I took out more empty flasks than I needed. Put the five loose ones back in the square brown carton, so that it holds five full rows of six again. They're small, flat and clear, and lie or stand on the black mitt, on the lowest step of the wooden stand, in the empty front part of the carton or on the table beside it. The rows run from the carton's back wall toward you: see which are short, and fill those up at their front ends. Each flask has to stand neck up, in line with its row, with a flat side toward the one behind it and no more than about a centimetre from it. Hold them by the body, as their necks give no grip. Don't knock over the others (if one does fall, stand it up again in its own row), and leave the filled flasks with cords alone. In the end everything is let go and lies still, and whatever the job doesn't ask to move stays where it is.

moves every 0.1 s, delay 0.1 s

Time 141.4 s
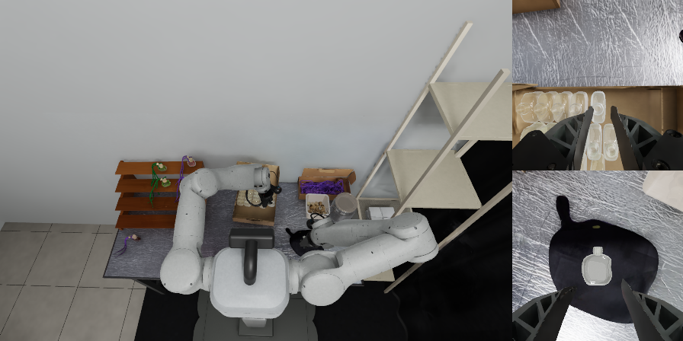C557 R556806353492598519593500537051e606681315 L514809406525597501486505401024e445698367

L497474471
L484470469
L471467477
L463466482
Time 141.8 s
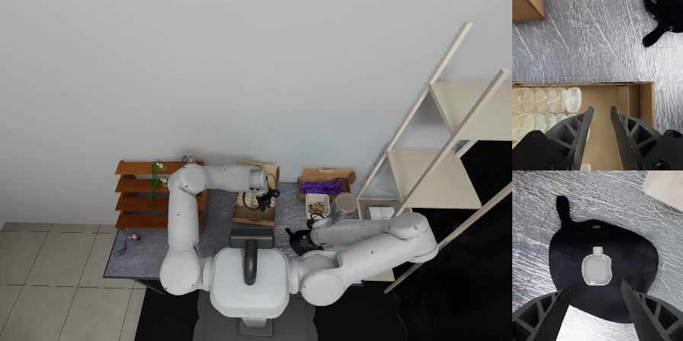C557 R556806353492598519593500537051e606681315 L511801397525597500486504401024e438690366

L462467481
L462467480
L463467481
L463466480
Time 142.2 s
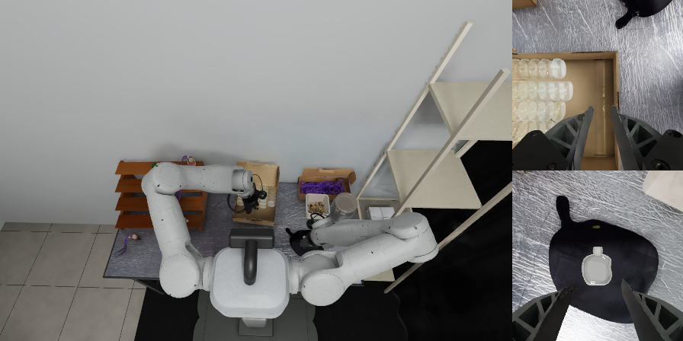C557 R556806353492598519593500537051e606681315 L496789388525597500486504401024e422679360

L463466480
L463467480
L463467480
L478479490
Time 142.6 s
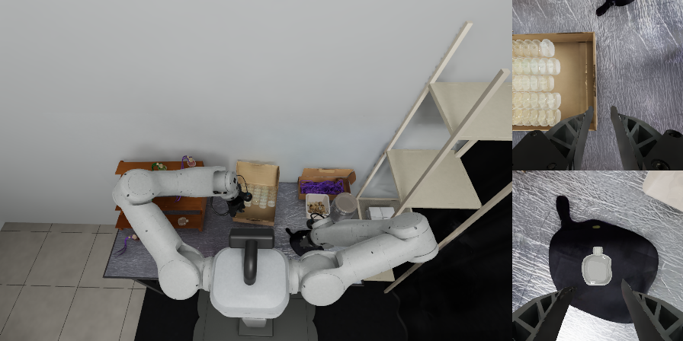C557 R556806353492598519593500537051e606681315 L479776379525597500486504401024e405670347

L494490499
L500498500
hold
hold
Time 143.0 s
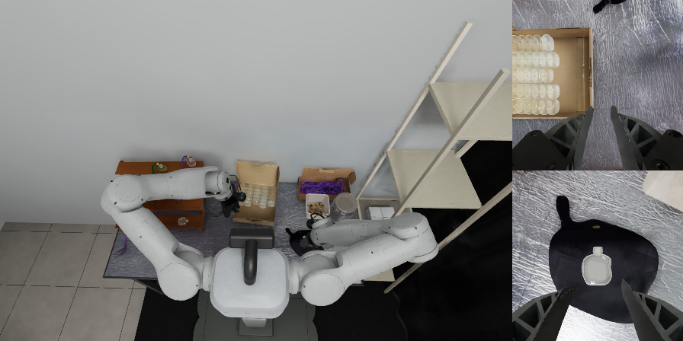C557 R556806353492598519593500537051e606681315 L475772377526597501486505401024e400667341

hold
R499504502
R497507504
R498509504
R498508503
R498507503
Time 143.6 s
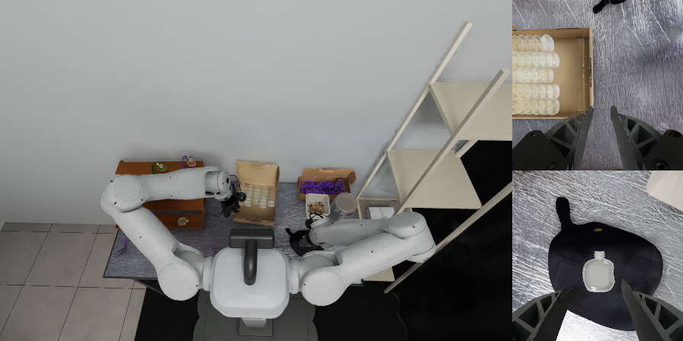C557 R555808354492598520593500537051e606683316 L475772377526597501486505401024e400667341

R498506503
R499505502
R500505501
R500505501
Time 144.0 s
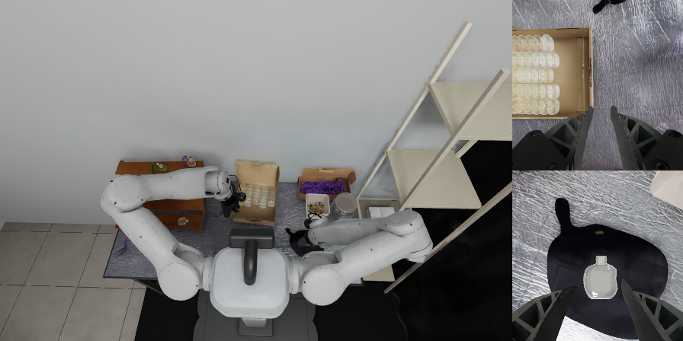C557 R554810355492598520593500537051e606686319 L475772377525597501486505401024e400667341

R501505501
R501505501
R500504501
R500504501
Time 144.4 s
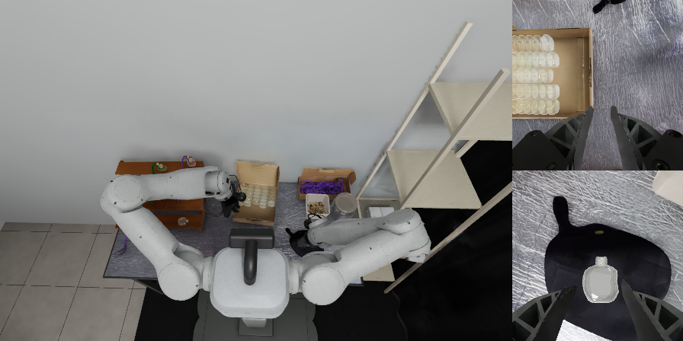C557 R554812356492598519593500537051e606687320 L475772377525597501486505401024e400667341

R501504502
R501504502
R500504501
R500504501
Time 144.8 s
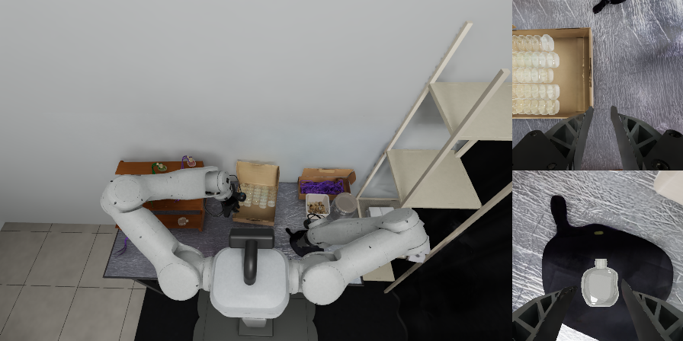C557 R554813356492598519593500537051e606688321 L475772377525597501486505401024e400667341

R500504501
R500504502
R500504501
R501503501
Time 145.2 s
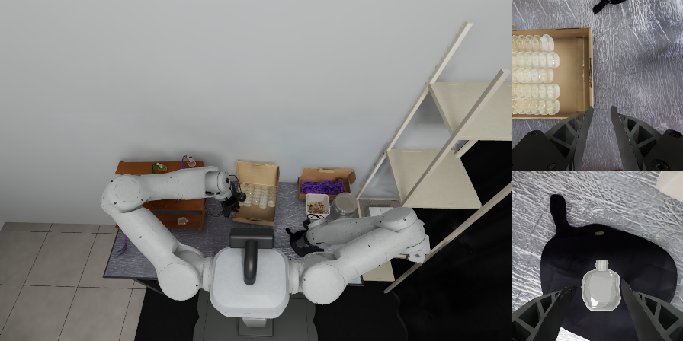C557 R554815356492598519593500537051e605689323 L475772377525597501486505401024e400667341

R501502501
hold
hold
hold
